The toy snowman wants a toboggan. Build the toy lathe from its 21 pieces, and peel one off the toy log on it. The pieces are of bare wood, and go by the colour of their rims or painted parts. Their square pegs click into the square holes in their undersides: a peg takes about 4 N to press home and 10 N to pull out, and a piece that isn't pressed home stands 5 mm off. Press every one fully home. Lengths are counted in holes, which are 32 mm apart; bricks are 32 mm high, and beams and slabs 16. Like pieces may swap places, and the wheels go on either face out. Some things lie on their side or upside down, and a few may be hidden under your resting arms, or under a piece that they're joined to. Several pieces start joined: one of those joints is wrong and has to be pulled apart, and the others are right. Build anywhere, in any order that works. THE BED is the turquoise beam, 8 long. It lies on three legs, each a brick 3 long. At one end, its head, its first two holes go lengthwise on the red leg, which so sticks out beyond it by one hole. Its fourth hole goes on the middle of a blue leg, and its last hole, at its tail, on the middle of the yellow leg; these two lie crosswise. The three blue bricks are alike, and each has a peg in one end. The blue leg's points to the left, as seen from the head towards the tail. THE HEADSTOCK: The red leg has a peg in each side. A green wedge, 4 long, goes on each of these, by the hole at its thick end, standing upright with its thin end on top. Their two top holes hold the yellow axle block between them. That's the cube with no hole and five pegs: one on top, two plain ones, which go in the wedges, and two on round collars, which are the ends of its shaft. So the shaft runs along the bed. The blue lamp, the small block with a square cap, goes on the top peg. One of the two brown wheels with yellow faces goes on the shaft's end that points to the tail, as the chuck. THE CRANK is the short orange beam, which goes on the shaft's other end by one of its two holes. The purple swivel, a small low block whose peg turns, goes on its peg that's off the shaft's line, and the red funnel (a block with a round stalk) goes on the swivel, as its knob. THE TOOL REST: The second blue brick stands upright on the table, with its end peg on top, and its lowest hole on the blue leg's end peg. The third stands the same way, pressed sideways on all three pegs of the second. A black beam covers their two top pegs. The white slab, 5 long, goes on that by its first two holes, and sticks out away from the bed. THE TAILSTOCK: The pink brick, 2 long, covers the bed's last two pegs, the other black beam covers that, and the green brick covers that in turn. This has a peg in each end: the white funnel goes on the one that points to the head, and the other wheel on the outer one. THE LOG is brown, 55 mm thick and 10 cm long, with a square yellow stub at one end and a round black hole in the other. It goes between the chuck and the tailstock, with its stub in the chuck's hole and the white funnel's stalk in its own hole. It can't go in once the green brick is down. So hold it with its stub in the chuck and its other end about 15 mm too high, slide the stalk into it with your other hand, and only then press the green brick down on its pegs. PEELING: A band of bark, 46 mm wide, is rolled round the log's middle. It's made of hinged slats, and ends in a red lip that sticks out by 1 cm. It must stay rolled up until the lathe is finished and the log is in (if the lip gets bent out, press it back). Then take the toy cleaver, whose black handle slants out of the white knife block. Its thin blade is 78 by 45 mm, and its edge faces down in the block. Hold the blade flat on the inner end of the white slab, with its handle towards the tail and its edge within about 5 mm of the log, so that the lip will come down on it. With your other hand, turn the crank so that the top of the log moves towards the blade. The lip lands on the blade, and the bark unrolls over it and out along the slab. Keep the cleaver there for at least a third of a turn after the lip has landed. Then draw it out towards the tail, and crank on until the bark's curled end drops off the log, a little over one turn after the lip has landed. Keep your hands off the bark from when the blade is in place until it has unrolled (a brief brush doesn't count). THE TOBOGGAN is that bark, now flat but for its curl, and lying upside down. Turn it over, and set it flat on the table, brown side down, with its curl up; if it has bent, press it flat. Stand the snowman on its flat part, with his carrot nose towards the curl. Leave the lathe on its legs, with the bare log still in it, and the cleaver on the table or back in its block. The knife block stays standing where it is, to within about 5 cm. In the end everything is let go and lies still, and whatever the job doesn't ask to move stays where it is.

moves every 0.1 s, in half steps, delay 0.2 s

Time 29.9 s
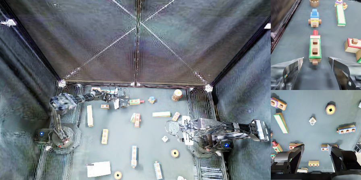C564 R567753304470595500496499400056 L495804377581559507491501600056

L503486500
L503486500
L503486500
L501488501
L501488501
L501492501
L501492501
L501492501
L501492501
L501492501
L500496500
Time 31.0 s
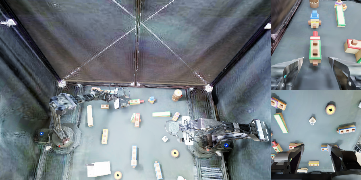C564 R567753304470595500496499400056 L495803377581558507491500600056

hold
hold
hold
hold
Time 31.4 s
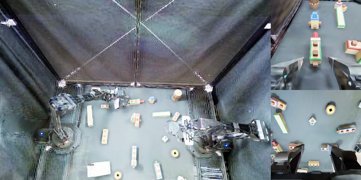C564 R567753304470595500496499400056 L495803377581558508491500600056

L504508499
L506516500
L510532499
L513546499
L509544497
L511540500
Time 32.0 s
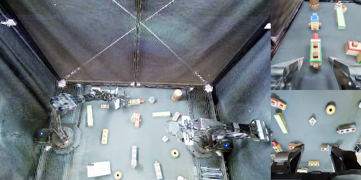C564 R567753304470595500496499400056 L497803377582557508491498600056

L514536500
L514534500
L506530500
L506526500
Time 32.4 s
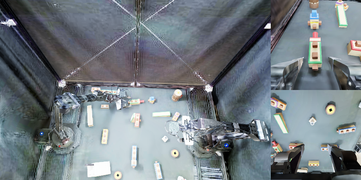C564 R567753304470595500496499400056 L500807377582556508491499600056

L507528501
L508530500
L510528499
L508528500
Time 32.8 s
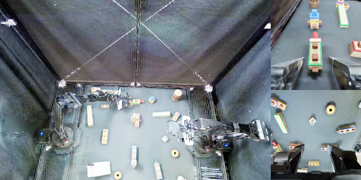C564 R567753304470595500496499400056 L501809377582556508491499600056

L504524499
L500522500
L499520499
L497518500
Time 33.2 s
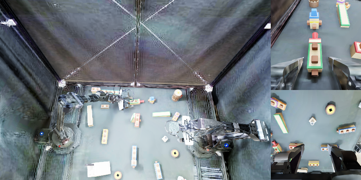C564 R567753304470595500496499400056 L503810377582556508491499600056

L496520499
L496520499
L496520499
L497520497
L496520499
L497514500
L497514500
L497514500
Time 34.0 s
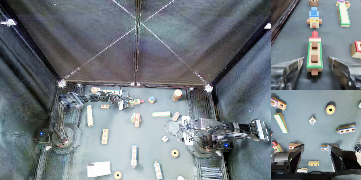C564 R567753304470595500496499400056 L503811377582557508491499600056

L497512500
L497512500
L497512500
L499508501
L499506501
L499504501
hold
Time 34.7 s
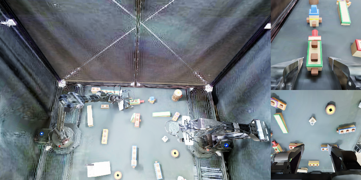C564 R567753304470595500496499400056 L503812377581558508491500600056

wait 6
L500502500500500500460
L500500500500500500460
L500500500500500500460
L500500500500500500470
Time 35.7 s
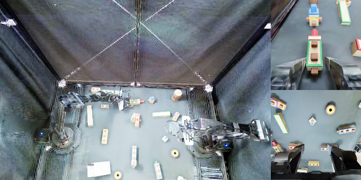C564 R567753304470595500496499400056 L503812377581558507491500600036

L500500500500500500470
L500500500500500500470
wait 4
R482512504501500504495 L500486500
R463522508503502509495 L500470500
R436544515504504513500 L499440499
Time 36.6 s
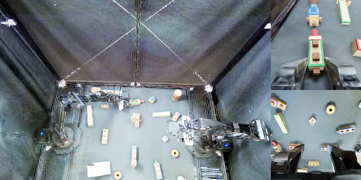C564 R566753304470595500496499400055 L503812377581558507491500600031

R419560521506506517500 L501412496501504496490
R408572526507506521500 L500384492503506492490
R408580529507504524500 L497370489504506490490
R414580529505504525500 L489366486506506492490
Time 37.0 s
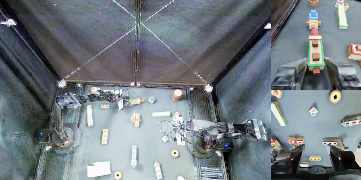C564 R554760306461592503494501400052 L502805376581559506491502600031

R421578528505504525500 L480372486504504496490
R431576526505502525500 L472372488506502497490
R438574522505502525500 L468374490509500497490
R448570521505500525500 L482364479513500487490
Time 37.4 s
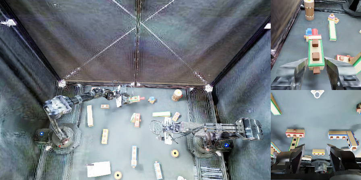C564 R538773310447585507492503400052 L501786372582557503494504600031

R455570517505498525500 L497354469519498479490
R465564515504498527500 L520374461517498472490
R472560511504498527500 L536402456516500470490
R480556508501498527500 L536430459512498472490
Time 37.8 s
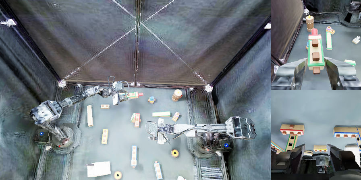C564 R528786313434575509491505400052 L498764369586550508493497600031

R487552504501498527500 L530446465509494475490
R496544501498496527500 L524454468507492479490
R503540497498496527500 L520460469504492482490
R511536494497494525500 L514466469504492484490
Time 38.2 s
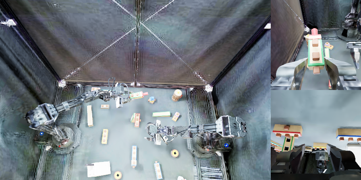C564 R523795314423563509492505400052 L505752363593535512491490599031

R517530492497496525500 L510472470503490489490
R520520492497496523500 L504480470500490492490
R523514492496498518500 L503486466500490494490
R523510492496498516500 L499492467500490497490
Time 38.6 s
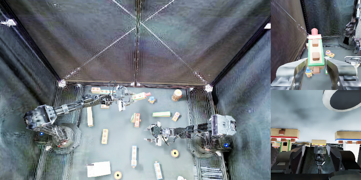C564 R523801313414550506495502400052 L509746358595527518486487598031

R521508496497498511500 L496498465497492500490
R517502497499500507500 L493506462494494503490
R514502500 L492512460494494506490
R513502499 L489516455494496508490
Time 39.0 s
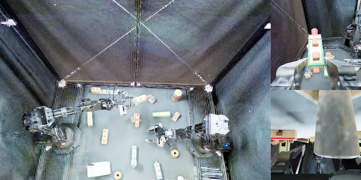C564 R525803312409542503497500400052 L509746353594526523480486597031

R513504499 L489520452493498510490
R511504500 L485526448493502513490
R511504497 L483530443493504516490
R513504499 L481532438493506516490
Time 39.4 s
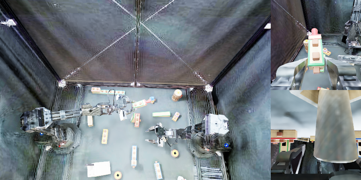C564 R525802312409541504496500400052 L508749346592532524479488597031

R511500497 L479532431493510518490
R511502500 L478536426491514520490
R511502497 L475538421489516520490
R511502500 L474550414483516520490
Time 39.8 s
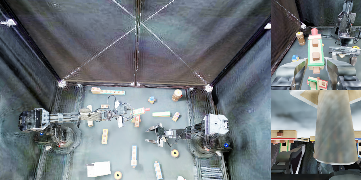C564 R525803312409541504496500400052 L506755335589542519484488598031

R511502497 L474562408483518520490
R511502500 L481598426489514517490
R510500499 L490626448494510514490
R510500499 L495650475497506508490
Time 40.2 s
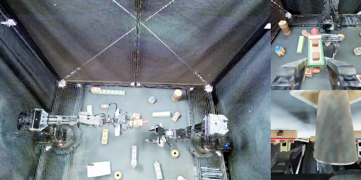C564 R525803312409541504496500400052 L502764320584554506496495600031

R511502497 L493658487
R511502497 L486648483499508501490
R511502497 L476640476496510501490
R511502500 L478602480496508501490
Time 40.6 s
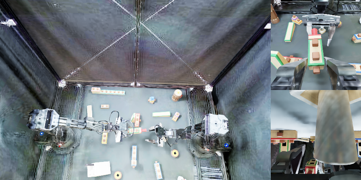C564 R525803312409541504496500400052 L502788316582557502499498600031

R510500499 L485572487499506501490
R511502497 L487548493
R511502500 L489538494
R510500499 L489526497
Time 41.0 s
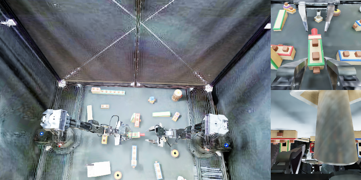C564 R525803312409541504496500400052 L500803313583556498502500600031

R510500499 L490518496
R511502500 L489514497
R511500500 L489512497
R511502500 L489514497
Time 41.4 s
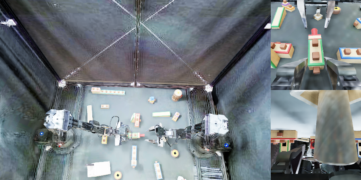C564 R525803312409541504496500400052 L501806313583556498502500600031

R511502497 L489512497
R511502497 L489512497
R511502497 L489512497
R511502497 L489512497
R511502500 L490512496
R511502500 L489512497
R511502497 L489512497
R511502497 L489512497
R511502497 L490512496
R511502500 L489512497
R511502500 L492510497
R511502500 L492508497
R510500499 L492506497
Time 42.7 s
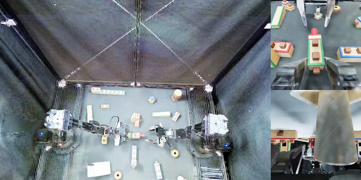C564 R525803312409541504496500400052 L500806313582557498503500600031

R511502497 L493508499
R507498499 L494506497
R507498499 L494506497
R506498500 L494506497
R507498499 L494506497
R507498499 L494506497
R507498499 L494504497
R506498500 L496504499
R507500499 L494512497
R506498500 L494514497
R507498499 L493518496
